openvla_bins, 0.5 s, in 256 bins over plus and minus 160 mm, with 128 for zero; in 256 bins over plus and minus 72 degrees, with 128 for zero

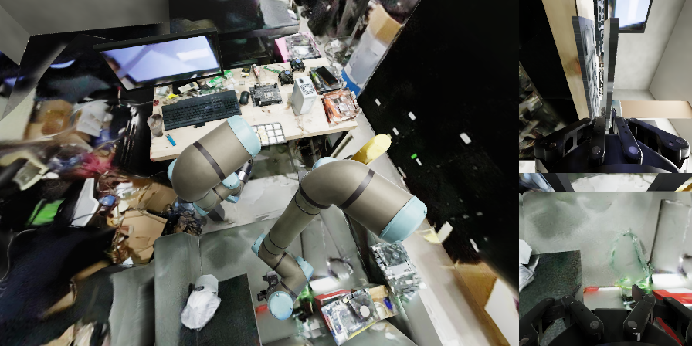R 60 531 895, -2 39 92, 98 -17 9, 88. L -30 -142 1070, 35 -86 38, 2 -40 -92, 11. Camera 971, 2 -39 -92

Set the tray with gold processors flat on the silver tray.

128 128 128 128 128 128 255 126 134 140 128 128 128 1
